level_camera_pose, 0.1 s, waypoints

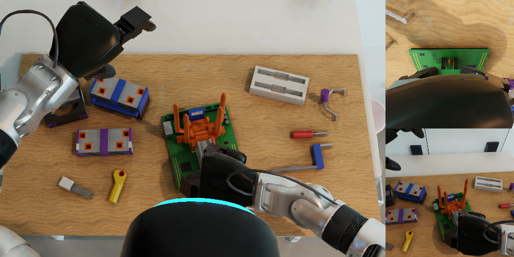R 26 807 254, -11 88 46, -97 -1 -23, 29, tips -30 66 135, -30 101 127, -56 40 57. L -96 634 390, 43 82 38, 65 -57 51, 79, tips 11 38 133, 9 130 136, 43 42 57. Camera 859, -1 92 38, 100 1 0
R506702314489588546403499477029t500500500i500500500m500500500 L476658348543582538565443551079t500500500i500500500m500500500

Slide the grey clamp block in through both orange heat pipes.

R506702314488588546403499477000 L476658347543582538564443551083t500501500i500499500
